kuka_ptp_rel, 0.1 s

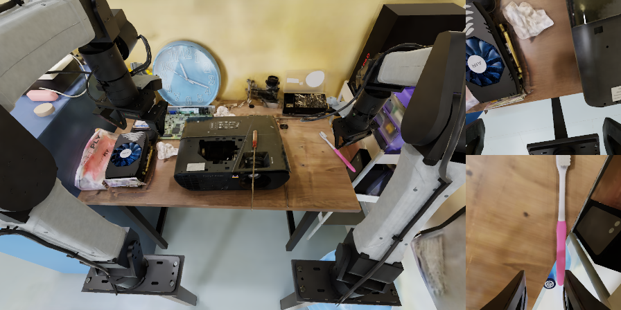R joints -13 109 80 -58 -1 -35, 354 -310 73, 6 1 -100, 37 -93 2, 32. L joints 0 89 88 -86 0 12, 274 232 209, 5 0 -100, -20 -98 -1, 98. Camera -80 -6 548, 63 4 -78, 4 -100 -2

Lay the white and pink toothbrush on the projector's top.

R: PTP_REL {A1 -0.03, A2 0.02, A3 -0.67, A4 0.74, A5 0.00, A6 -0.13}
L: GRIP(98.2)
